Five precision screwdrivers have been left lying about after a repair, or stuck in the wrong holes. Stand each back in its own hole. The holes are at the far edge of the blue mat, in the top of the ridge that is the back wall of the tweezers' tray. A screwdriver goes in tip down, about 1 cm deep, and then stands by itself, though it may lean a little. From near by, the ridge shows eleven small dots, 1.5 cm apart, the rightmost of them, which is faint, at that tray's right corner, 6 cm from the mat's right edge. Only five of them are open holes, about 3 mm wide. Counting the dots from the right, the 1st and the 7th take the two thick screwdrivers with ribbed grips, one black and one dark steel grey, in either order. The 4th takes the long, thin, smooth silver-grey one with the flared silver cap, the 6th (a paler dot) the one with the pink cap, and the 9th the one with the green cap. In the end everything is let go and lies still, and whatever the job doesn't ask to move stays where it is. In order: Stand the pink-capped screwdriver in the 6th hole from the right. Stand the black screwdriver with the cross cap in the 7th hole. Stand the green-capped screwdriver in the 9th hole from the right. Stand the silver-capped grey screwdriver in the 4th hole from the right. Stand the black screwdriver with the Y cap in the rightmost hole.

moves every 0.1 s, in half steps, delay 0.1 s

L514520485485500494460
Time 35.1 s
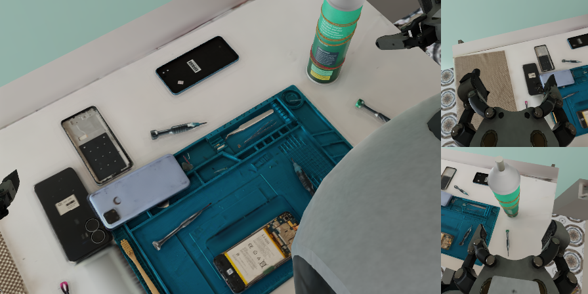C561 R571668402439558554566499575121e630656297 L412661326473557578595501532121e490658238

L528542469471498488460
L535544466466498489460
L538548463464498488460e466488455
L520526480479500494460e460484447
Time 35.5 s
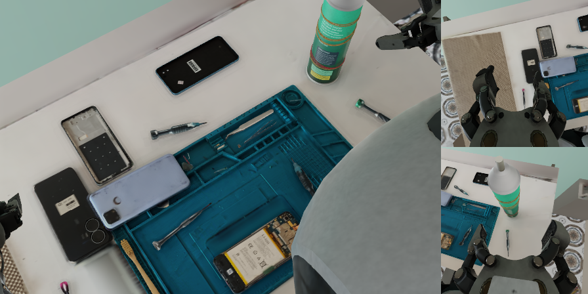C561 R571668402439558554566499575121e630656297 L419671320478576562594498535062e488657235

L521532476476502495473
L530546467468500489488
L534552465465500486500e409450427
L534554461461500486500e381424416
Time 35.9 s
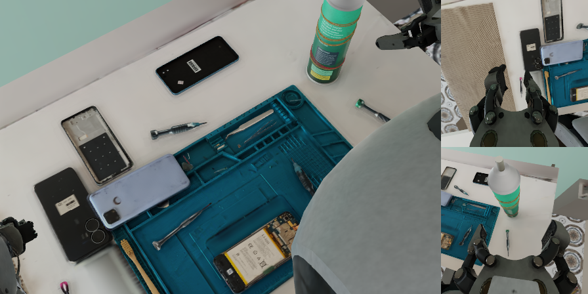C561 R571668402439558554566499575121e630656297 L424679315485588546593497536035e478653226

L517536470474504495500
L516536472476504495500
L527548468467498488500e418434483
L530556463461500486500e402420497
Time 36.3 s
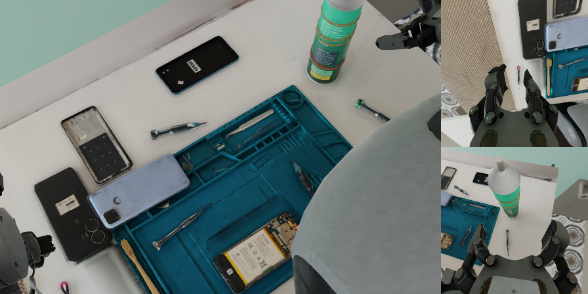C561 R571668402439558554566499575121e630656297 L431689308493596526593497537034e462642218

L522554461463502490500
L511534478478500493500
L509530484482500494500e463468520
L510534483479500492500e460464527
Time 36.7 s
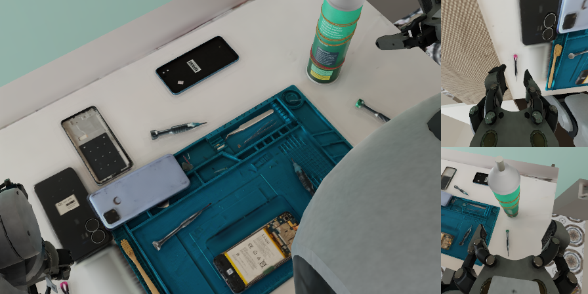C561 R571668402439558554566499575121e630656297 L435698303501600507593497538034e450632221

L508534479478500493500
L502520487485500496500
L503518492491500498500e484484515
L502518494494498498500
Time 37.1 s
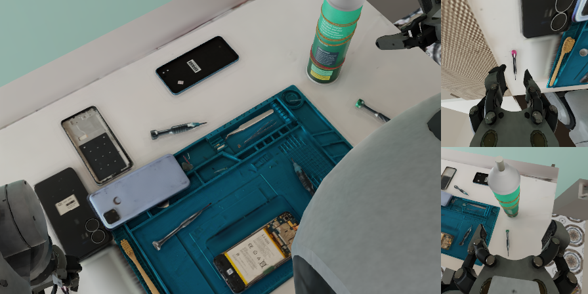C561 R571668402439558554566499575121e630656297 L437704300505600496592497538034e445628225

L498516493494500498500
L500514497
L506514499496500499500e485482514
L504514498e481478516
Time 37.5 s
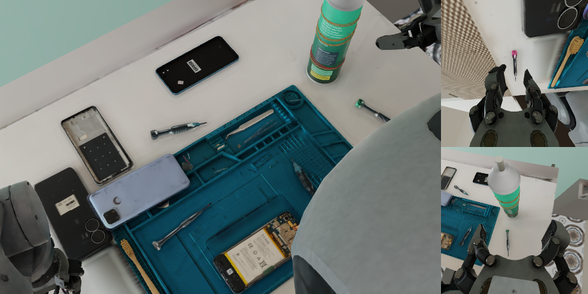C561 R571668402439558554566499575121e630656297 L439707300507600493592497538034e444627227

L494512495494500501500
L496510495
L500506500e492490507
Le491488506
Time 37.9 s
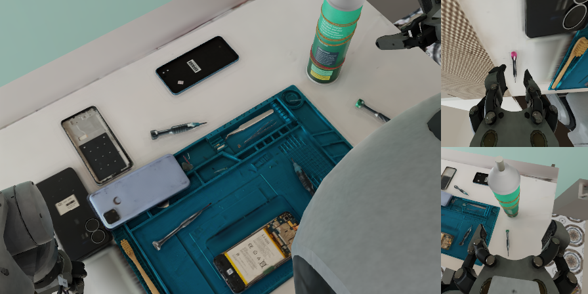C561 R571668402439558554566499575121e630656297 L439709299507599490592497538034e442625229

L494498498
L497498498
L497500498
hold
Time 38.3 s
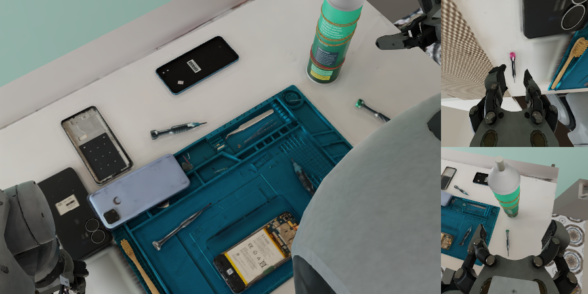C561 R571668402439558554566499575121e630656297 L438709299506599490592498539034e441624229

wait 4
L498506499
L500510497
L501514496498498499500
L502514497e491486506
L504516498501498498500e490484507
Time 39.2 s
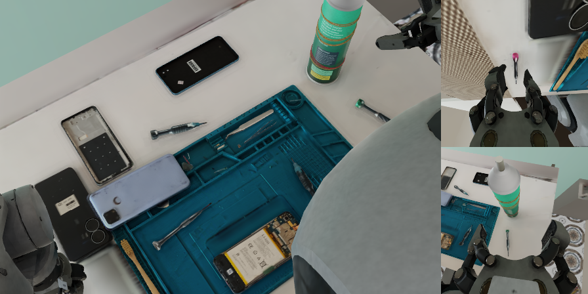C561 R571668402439558554566499575121e630656297 L438712298507599490592497539034e441623229

L496508495
L495508496
L498510499
L500510500
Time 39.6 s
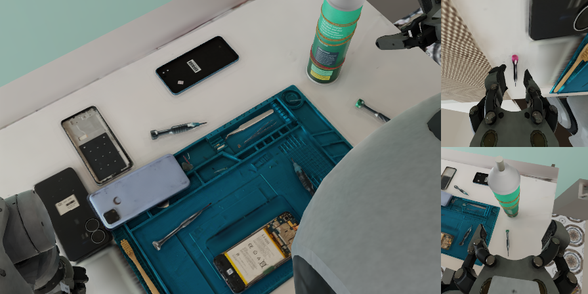C561 R571668402439558554566499575121e630656297 L437713297507599490592498540034e439622230

L504510501e492490511
L505510504e490488513
L498506499
L497504500
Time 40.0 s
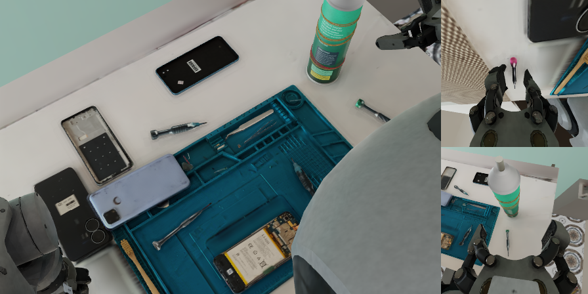C561 R571668402439558554566499575121e630656297 L438715298507599490592497540034e439621231

L498504499
L500504500
L502506501e494492508
L500500500
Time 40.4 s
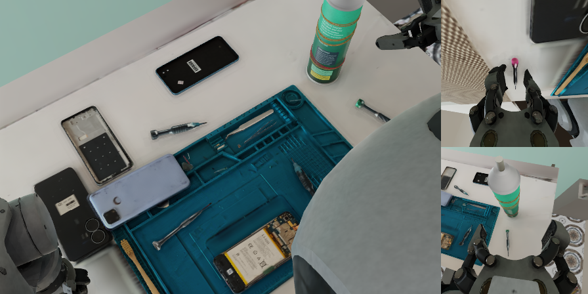C561 R571668402439558554566499575121e630656297 L438715298507599491591497540034e438620231

L500500500
hold
hold
L502502501500500500466
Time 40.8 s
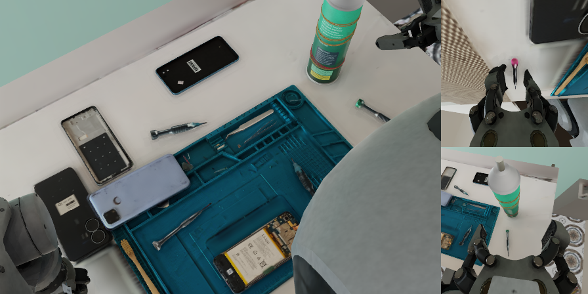C561 R571668402439558554566499575121e630656297 L438715298507599490592497540034e438619231

L502502501500500500466
L502502501500500500480
L502502501500500500494
L502502501500500500494
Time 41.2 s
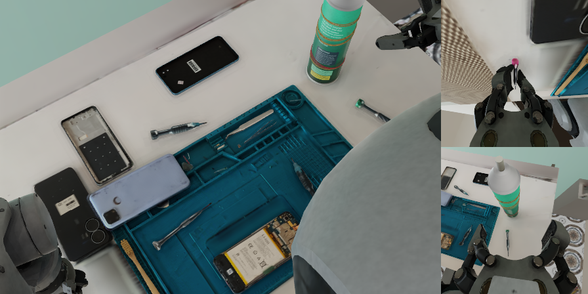C561 R571668402439558554566499575121e630656297 L437716298507599490592498540007e437618231

L502502501500500500494
L507472510506502499494e489476494
L514444518511506498494e486462485
L518434533522512497494
L530440547529516494494
L534452551529518494494
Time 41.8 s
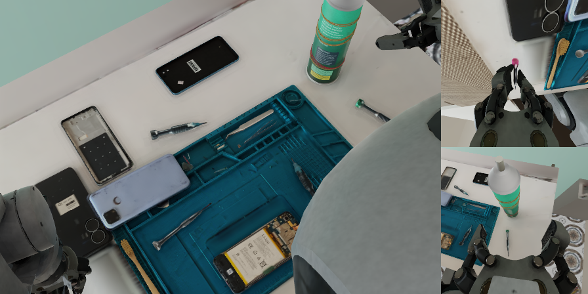C561 R571668402439558554566499575121e630656297 L443704305510599504594489532007e436613228

L536462552529518494494
L526476535518510496494
L526480535518510496494
L536478549525514494494
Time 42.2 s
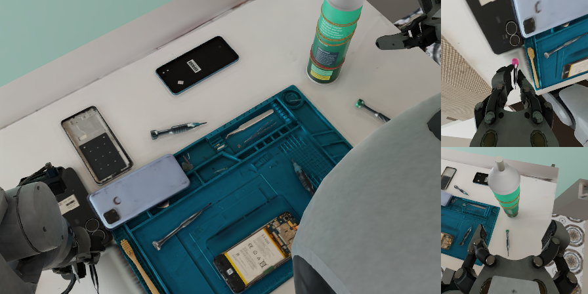C561 R571668402439558554566499575121e630656297 L449698315514597520596482520007e436612226

L530482537518512496494
L530486537520510497494
L540482553526514495494
L536486539519512494494
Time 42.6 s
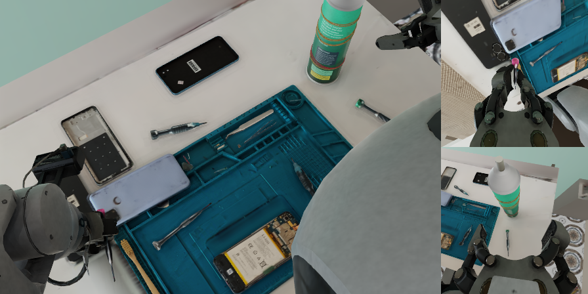C561 R571668402439558554566499575121e630656297 L456695324520592535597476507007e436613226

L534488541518512496494
L540486553524516495494
L533488542521512496494e509524504
L529492542521510496494e511528506
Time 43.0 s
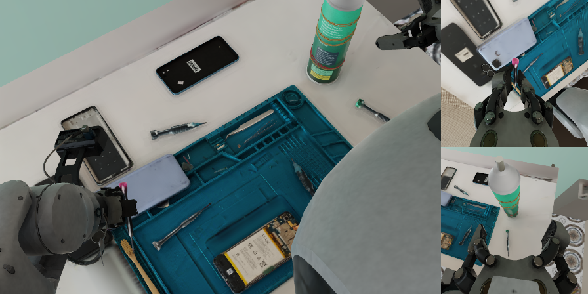C561 R571668402439558554566499575121e630656297 L463692333526585545596474495007e437616228

L539490552525514494494
L533492540518510496494
L532494541518510496494
L539492552525516494494
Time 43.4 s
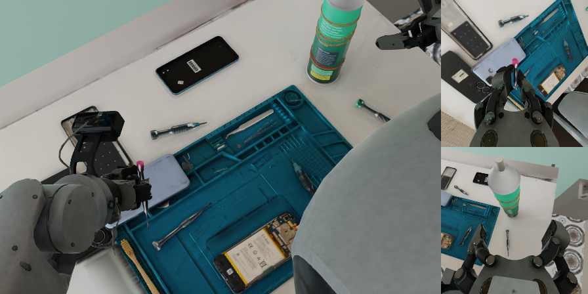C561 R571668402439558554566499575121e630656297 L470689342533576556594473482007e439621230

L532494541518512496494
L530496540518510496494
L540490553525514494494
L533494540518510496494
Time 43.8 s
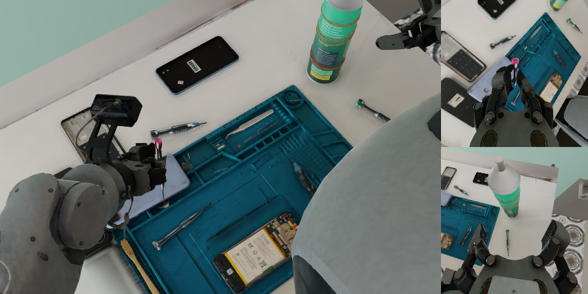C561 R571668402439558554566499575121e630656297 L477687352542565564591473468007e441626235

L532496541518510496494
L539492552525514494494e524538531
L532494541518512496494e522532524
L530492543519510494494
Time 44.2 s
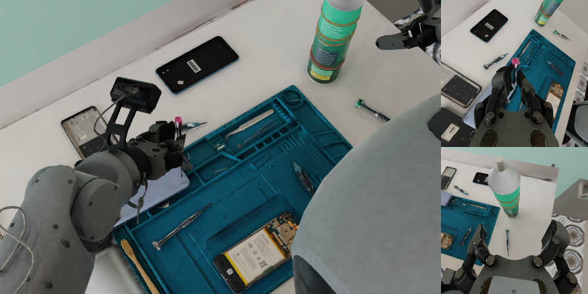C561 R571668402439558554566499575121e630656297 L484686361549554568587476457007e444631240

L538488553526514495494
L532494541518510496494
L530494543518510496494
L538490553526514495494
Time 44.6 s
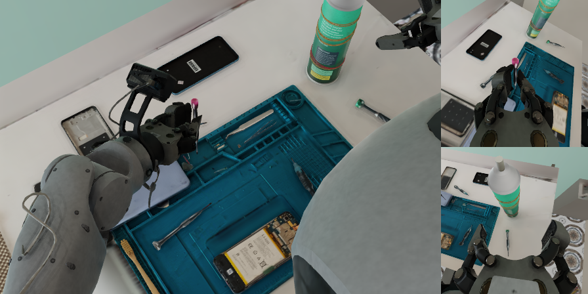C561 R571668402439558554566499575121e630656297 L491684370557541571582481446007e449636248

L532494541518510496494
L530496540518510496494
L539492552525514496494
L533496542518512496494
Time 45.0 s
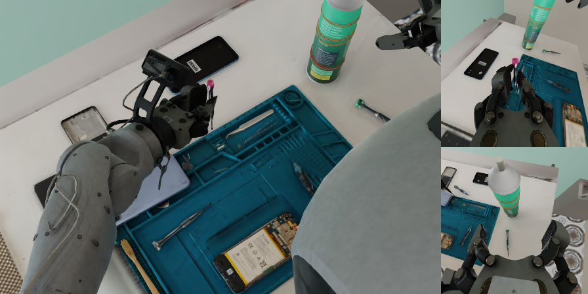C561 R571668402439558554566499575121e630656297 L499682379565527572576489436007e454639257

L530498537515510496494
L527500538517510498494
L530500533515510496494
L522500527512506497494
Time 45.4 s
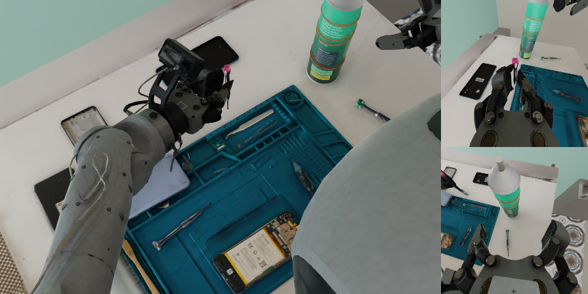C561 R571668402439558554566499575121e630656297 L505682386570516569570495429007e459641268

L516508519506504499494
L512514511
L508514509503502500494
L508512506
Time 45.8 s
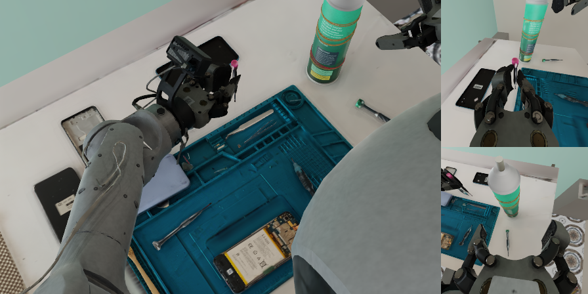C561 R571668402439558554566499575121e630656297 L507684388572513568569497428007e463641273

L508512506
L507508508
L507508508
L506506505
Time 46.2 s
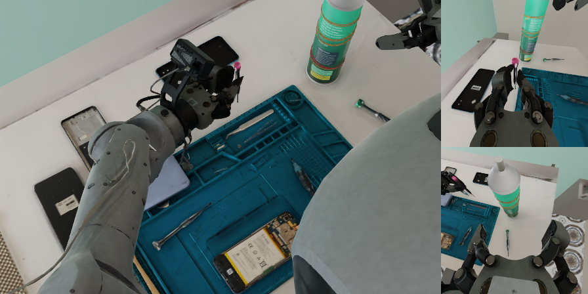C561 R571668402439558554566499575121e630656297 L508686390572513568569498428007e465641276

L503504502
hold
hold
L503498500
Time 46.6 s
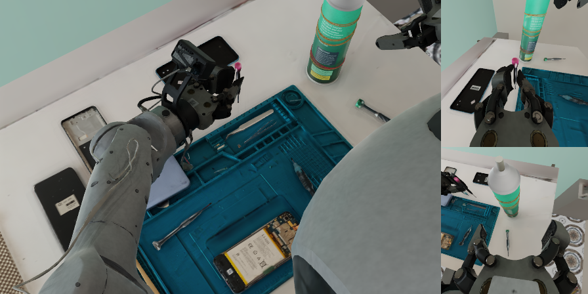C561 R571668402439558554566499575121e630656297 L508687390572513568569497428007e466641277

L503498500
hold
L504500495501500498507
L506500489
L505504486
L498508486502500501500
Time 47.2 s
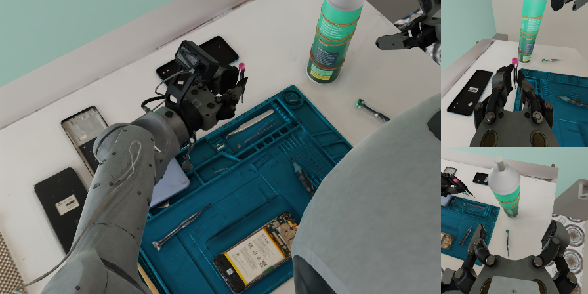C561 R571668402439558554566499575121e630656297 L510687389573512568568498427007e466641276

L497508488
L496508489
L497508490
L497508488500498500500
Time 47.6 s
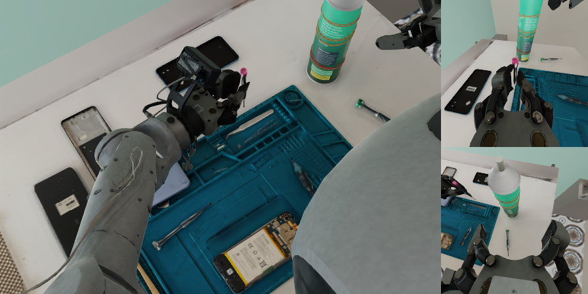C561 R571668402439558554566499575121e630656297 L511687387573511568568498427007e465642274

L498510486503498500500
L496510489
L495510494
L492510497
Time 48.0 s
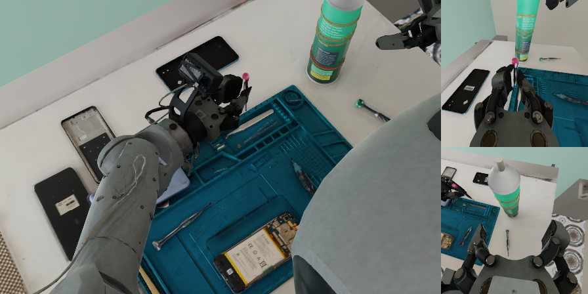C561 R571668402439558554566499575121e630656297 L511688385573510568568499427007e465642273

L494510498e492494504
L496506499e492494504
L494504498
L490504500
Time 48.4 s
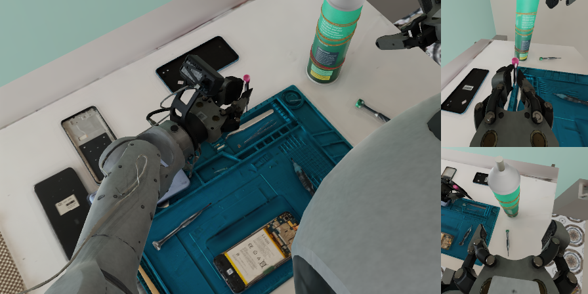C561 R571668402439558554566499575121e630656297 L512689385573510568568499427007e465642274

L491504498
L494502498
hold
hold
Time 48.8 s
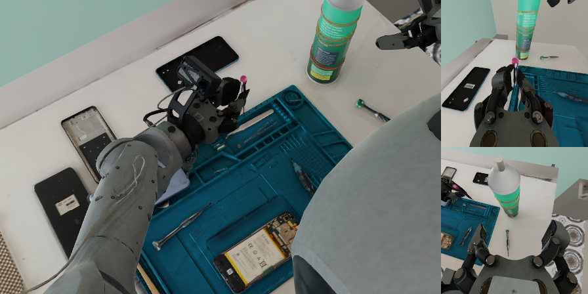C561 R571668402439558554566499575121e630656297 L511689385572510568569499427007e465642273

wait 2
L498504499
L496506499
L497508500
L503504500
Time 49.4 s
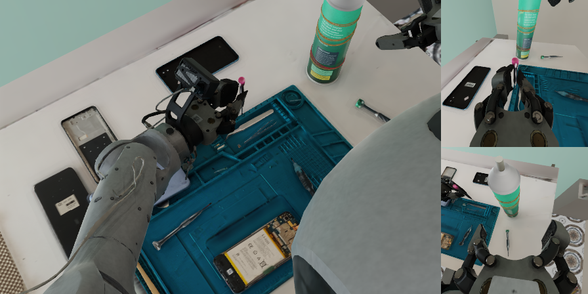C561 R571668402439558554566499575121e630656297 L509691385572511569569499428007e465642273

L507502500
L506502502
L506504502
L507504500
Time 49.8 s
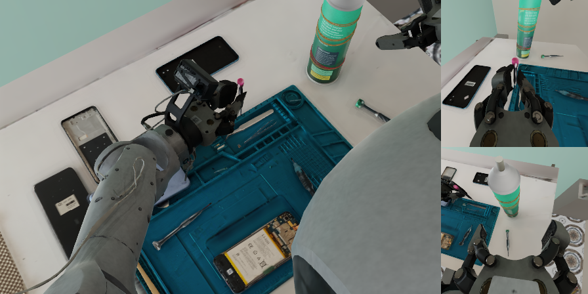C561 R571668402439558554566499575121e630656297 L509691385572510569569499428007e465642274

L507506500
L507508500
L506512499
L506514499
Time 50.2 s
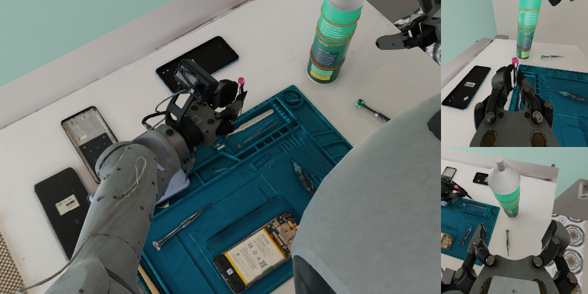C561 R571668402439558554566499575121e630656297 L510691385572509569569499428007e466642275

L505516496
L504520495
L504522495
L500500500500500500500
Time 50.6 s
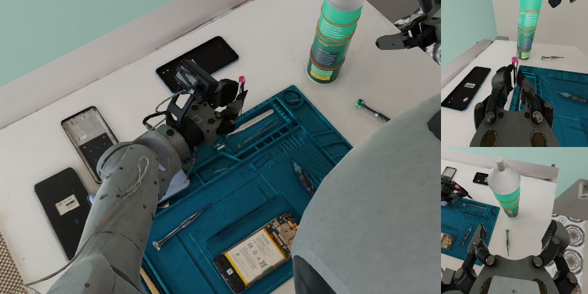C561 R571668402439558554566499575121e630656297 L510691386572507569569499428007e467642276

L500500500
hold
hold
hold
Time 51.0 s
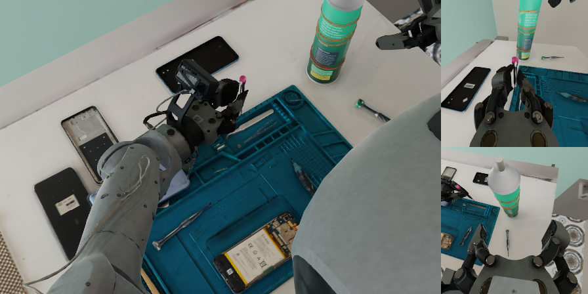C561 R571668402439558554566499575121e630656297 L510691386572508569569499428007e467642276

L500500500
L500496503497500500500
L502492504494500501500
L503488502
L504490501
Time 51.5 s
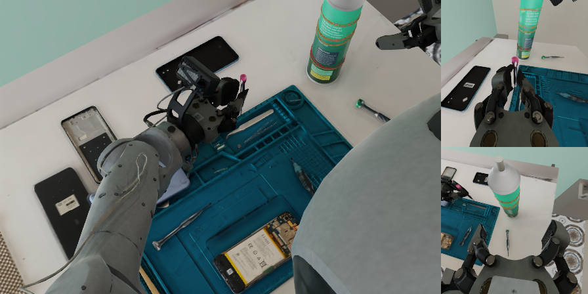C561 R571668402439558554566499575121e630656297 L510690386572510569569498428007e466642275

L504496501
L502500501
L502500501
hold
